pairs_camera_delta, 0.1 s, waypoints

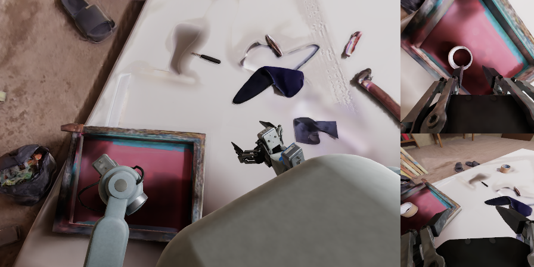R 129 -4 1003, -48 -46 75, 80 -58 16, 101. L -213 158 1057, -14 14 98, 72 -66 20, 45. Camera 1180, 0 -29 -96

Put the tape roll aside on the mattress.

L: position x=-5 y=+4 z=+22 grip=-1
